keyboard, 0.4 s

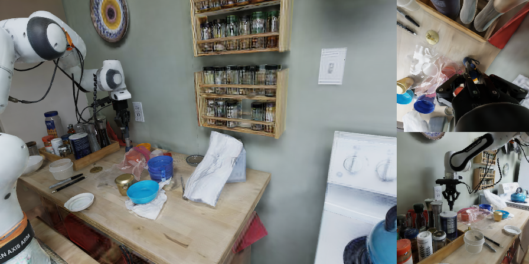R -405 368 1089, 0 100 0, 13 0 99, 27. Camera 508, -3 35 94, 100 8 0

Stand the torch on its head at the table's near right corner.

> d10 r52 s18 k3 q1 j2 x27
